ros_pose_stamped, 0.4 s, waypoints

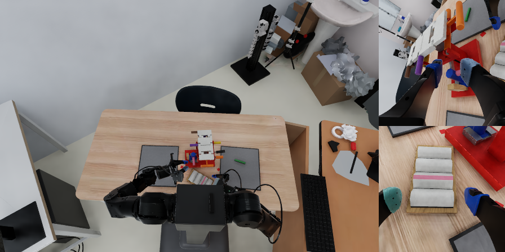R 183 -67 46, 44 75 -50, 87 -49 4, 79. L 247 59 164, 39 -88 -27, -68 -8 -73, 23. Camera -111 17 1246, 47 2 -88, 2 -100 -2
right_pose: {position: {x: 0.1827, y: -0.0671, z: 0.0464}, orientation: {x: -0.740, y: -0.447, z: -0.442, w: 0.238}}
right_gripper: {position: 0.0791}
left_pose: {position: {x: 0.2469, y: 0.0589, z: 0.1636}, orientation: {x: 0.427, y: -0.674, z: 0.596, w: 0.085}}
left_gripper: {position: 0.0231}

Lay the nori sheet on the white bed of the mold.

right_pose: {position: {x: 0.2003, y: -0.0333, z: 0.0260}, orientation: {x: -0.745, y: -0.437, z: -0.435, w: 0.253}}
right_gripper: {position: 0.0800}
left_pose: {position: {x: 0.2467, y: 0.0587, z: 0.1637}, orientation: {x: 0.427, y: -0.674, z: 0.596, w: 0.085}}
left_gripper: {position: 0.0235}
